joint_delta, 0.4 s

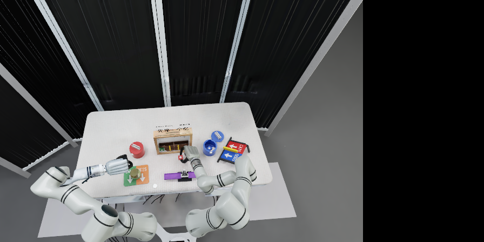R joints 49 -99 17 -108 -27 77 -43, 389 -60 60, 1 74 -67, 100 4 5, 25, tips -16 97 109, -32 119 134, -29 87 77, -41 86 60, -60 81 54. L joints -43 -62 16 -68 130 90 42, 346 249 164, 52 -10 -85, -20 -98 0, 18, tips 15 96 108, 41 112 136, 36 84 80, 49 85 63, 64 81 53. Camera -121 -46 1233, 55 -2 -83, -6 -100 -1

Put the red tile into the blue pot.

R451587472436457495523475i500500500l500500500 L500500500500500500500505t500500500i500500500l500500500
